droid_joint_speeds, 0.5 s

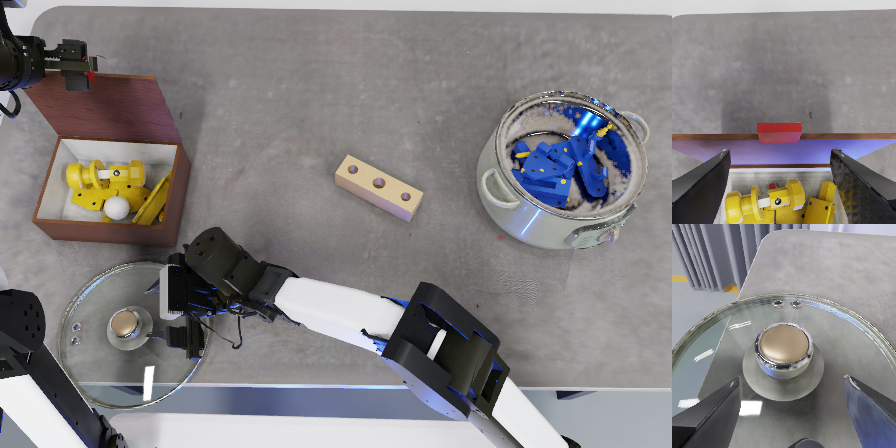R joints 62 133 95 3 -31 -22, 216 269 74, -12 85 -51, 99 14 0, 61. L joints 12 111 126 -64 9 10, 492 371 293, 63 -3 -77, -4 -100 0, 61. Camera 2 1 882, 41 0 -91, 1 -100 1

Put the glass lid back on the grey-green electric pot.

[0.05, 0.13, 0.14, 0.01, 0.04, 0.04, 0.29, -0.01, 0.03, -0.05, 0.08, -0.01, -0.01, 0.30]
